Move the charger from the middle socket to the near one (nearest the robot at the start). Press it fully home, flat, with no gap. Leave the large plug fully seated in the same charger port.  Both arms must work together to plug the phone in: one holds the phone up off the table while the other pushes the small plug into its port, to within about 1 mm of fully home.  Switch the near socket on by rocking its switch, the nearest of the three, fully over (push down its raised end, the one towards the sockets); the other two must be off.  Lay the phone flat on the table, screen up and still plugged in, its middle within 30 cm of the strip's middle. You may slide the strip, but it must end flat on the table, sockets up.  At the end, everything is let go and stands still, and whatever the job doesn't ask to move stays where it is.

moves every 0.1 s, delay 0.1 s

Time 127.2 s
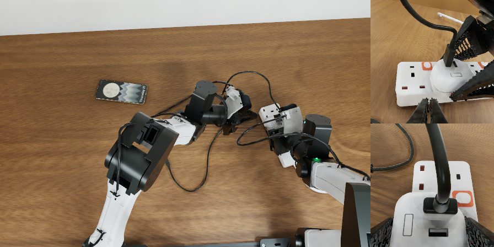C567 R563714334478566572595499530056 L550706339596528506510486402000

L503500500
L503500500
L503500500
L503500500
L503500500
L503500500
L503500500
L503500500
L502501500
hold
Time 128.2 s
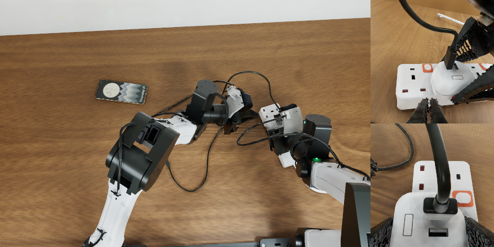C567 R563714334478566572595499530056 L551706339596528506510486401000

hold
hold
hold
L511503503
L521506506
L526510507
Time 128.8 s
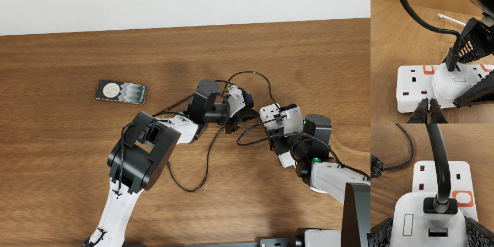C567 R563714334478566572595499530056 L553706340596527506510487401000

L525511507
L516513507
L509515506
L502517504499498502500
L499515502498498502500
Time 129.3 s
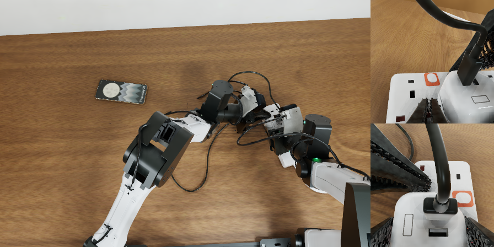C567 R563714334478566571595499530056 L561712342596528504509486401000

L497515500498497503500
R500498502 L497516500498497503500
R500498502 L497516499498498503500
R500498502 L497515499498498503500
R500496504502500500490 L497515499498498503500
R500493505503500500490 L497515499498498502500
R499491507504499500490 L497515499498498502500
R499488508505499500490 L497515498498498503500
R499487509505499501490 L497515498497498503500
